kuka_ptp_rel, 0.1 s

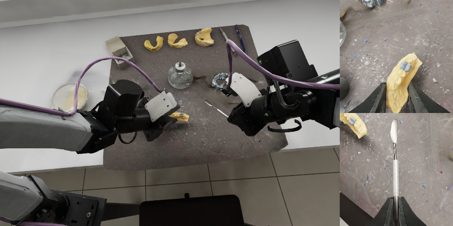R joints 29 92 54 -32 -18 -15, 273 -100 89, 14 44 -89, 74 -64 -20, 5. L joints -34 97 27 29 17 15, 279 65 43, 43 -65 -63, -83 -56 0, 23. Camera 53 -2 566, 41 12 -90, 15 -99 -7

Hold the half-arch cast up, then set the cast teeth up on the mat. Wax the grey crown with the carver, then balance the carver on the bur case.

R: PTP_REL {A1 -1.79, A2 1.02, A3 1.10, A4 -1.40, A5 -1.20, A6 -3.96}
R: GRIP(0.0)
L: PTP_REL {A1 -0.02, A2 0.25, A3 -0.20, A4 0.59, A5 0.04, A6 -0.08}
L: GRIP(0.0)
